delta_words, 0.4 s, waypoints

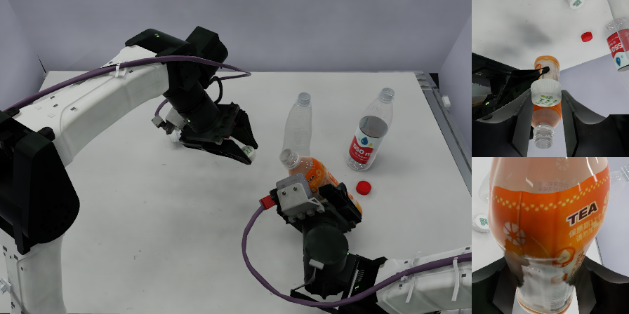R 167 573 375, 8 5 100, 76 -65 -3, 53. L 16 521 431, 44 90 0, 41 -20 89, 29. Camera 709, 0 78 63, 100 0 0

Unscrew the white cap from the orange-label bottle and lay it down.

R left 15 up 11 away 32 tipaway 3 cw 4 tipleft 12 close 40 L right 9 down 115 away 41 tipaway 3 tipleft 20 close 29
